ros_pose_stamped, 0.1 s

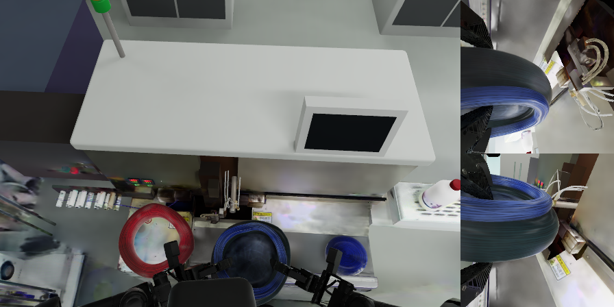R 257 -186 199, 52 69 -51, -5 -56 -82, 89. L 267 -30 194, 41 -75 -52, -2 -58 82, 86. Camera 75 -40 1342, 47 -1 -88, -2 -100 -1
right_pose: {position: {x: 0.2565, y: -0.1860, z: 0.1989}, orientation: {x: -0.855, y: 0.147, z: -0.226, w: 0.443}}
right_gripper: {position: 0.0886}
left_pose: {position: {x: 0.2668, y: -0.0296, z: 0.1939}, orientation: {x: 0.867, y: 0.088, z: 0.193, w: 0.450}}
left_gripper: {position: 0.0856}

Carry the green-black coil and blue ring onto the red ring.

right_pose: {position: {x: 0.2470, y: -0.1725, z: 0.2039}, orientation: {x: -0.857, y: 0.142, z: -0.226, w: 0.440}}
right_gripper: {position: 0.0477}
left_pose: {position: {x: 0.2588, y: -0.0178, z: 0.2000}, orientation: {x: 0.867, y: 0.086, z: 0.194, w: 0.452}}
left_gripper: {position: 0.0447}
